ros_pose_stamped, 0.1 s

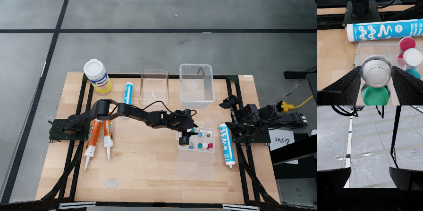R -13 -258 326, -5 85 53, -99 -13 10, 80. L -14 -187 86, -9 -89 -45, -99 10 0, 34. Camera -289 9 1040, 40 0 -92, 1 -100 0
right_pose: {position: {x: -0.0128, y: -0.2578, z: 0.3263}, orientation: {x: -0.333, y: 0.353, z: 0.673, w: 0.559}}
right_gripper: {position: 0.0798}
left_pose: {position: {x: -0.0140, y: -0.1868, z: 0.0865}, orientation: {x: 0.571, y: -0.632, z: 0.352, w: 0.388}}
left_gripper: {position: 0.0340}

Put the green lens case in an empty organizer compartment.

right_pose: {position: {x: -0.0129, y: -0.2578, z: 0.3262}, orientation: {x: -0.332, y: 0.353, z: 0.673, w: 0.559}}
left_pose: {position: {x: -0.0134, y: -0.1848, z: 0.0637}, orientation: {x: 0.571, y: -0.632, z: 0.351, w: 0.388}}
left_gripper: {position: 0.0000}
